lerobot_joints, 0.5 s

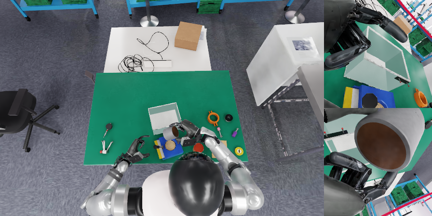R joints -25 -17 36 -106 15 26 1, 335 -14 308, -13 83 -54, 84 38 39, 71, tips 36 116 131, 48 169 149, 30 99 79, 7 105 80, -18 110 73. L joints 6 31 -28 -106 -6 6 -22, 278 148 264, 0 -99 -14, -100 1 -9, 93, tips 95 -84 129, 95 -167 138, 48 -91 76, 27 -99 79, 11 -103 74. Camera 51 53 1287, 42 0 -91, -4 -100 -2
{"right_j1.pos": -24.8, "right_j2.pos": -17.0, "right_j3.pos": 36.4, "right_j4.pos": -105.7, "right_j5.pos": 14.6, "right_j6.pos": 25.7, "right_j7.pos": 1.3, "right_grip.pos": 70, "right_thumb_x.pos": 35.7, "right_thumb_y.pos": 116.2, "right_thumb_z.pos": 131.0, "right_index_x.pos": 47.7, "right_index_y.pos": 169.5, "right_index_z.pos": 148.7, "right_middle_x.pos": 29.9, "right_middle_y.pos": 99.1, "right_middle_z.pos": 79.4, "right_ring_x.pos": 6.7, "right_ring_y.pos": 105.3, "right_ring_z.pos": 80.1, "right_little_x.pos": -18.3, "right_little_y.pos": 110.3, "right_little_z.pos": 73.1, "left_j1.pos": 5.8, "left_j2.pos": 30.5, "left_j3.pos": -28.0, "left_j4.pos": -106.3, "left_j5.pos": -6.0, "left_j6.pos": 6.3, "left_j7.pos": -22.2, "left_grip.pos": 92, "left_thumb_x.pos": 94.5, "left_thumb_y.pos": -83.9, "left_thumb_z.pos": 129.4, "left_index_x.pos": 95.1, "left_index_y.pos": -167.4, "left_index_z.pos": 137.9, "left_middle_x.pos": 47.6, "left_middle_y.pos": -91.2, "left_middle_z.pos": 75.6, "left_ring_x.pos": 27.3, "left_ring_y.pos": -98.9, "left_ring_z.pos": 79.3, "left_little_x.pos": 11.0, "left_little_y.pos": -103.4, "left_little_z.pos": 74.3}

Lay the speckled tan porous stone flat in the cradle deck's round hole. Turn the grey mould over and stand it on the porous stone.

{"right_j1.pos": -22.5, "right_j2.pos": -4.2, "right_j3.pos": 43.5, "right_j4.pos": -90.7, "right_j5.pos": 19.7, "right_j6.pos": 13.1, "right_j7.pos": -19.4, "right_grip.pos": 26, "right_thumb_x.pos": 35.7, "right_thumb_y.pos": 116.0, "right_thumb_z.pos": 131.2, "right_index_x.pos": 47.6, "right_index_y.pos": 169.3, "right_index_z.pos": 148.8, "right_middle_x.pos": 29.9, "right_middle_y.pos": 99.1, "right_middle_z.pos": 79.4, "right_ring_x.pos": 6.7, "right_ring_y.pos": 105.3, "right_ring_z.pos": 80.1, "right_little_x.pos": -18.3, "right_little_y.pos": 110.3, "right_little_z.pos": 73.1, "left_j1.pos": 14.3, "left_j2.pos": 17.2, "left_j3.pos": -27.2, "left_j4.pos": -107.6, "left_j5.pos": 9.0, "left_j6.pos": 10.9, "left_j7.pos": -23.7, "left_grip.pos": 100, "left_thumb_x.pos": 94.7, "left_thumb_y.pos": -82.9, "left_thumb_z.pos": 129.6, "left_index_x.pos": 95.2, "left_index_y.pos": -168.1, "left_index_z.pos": 137.8, "left_middle_x.pos": 47.6, "left_middle_y.pos": -91.2, "left_middle_z.pos": 75.6, "left_ring_x.pos": 27.3, "left_ring_y.pos": -98.9, "left_ring_z.pos": 79.3, "left_little_x.pos": 11.0, "left_little_y.pos": -103.4, "left_little_z.pos": 74.2}
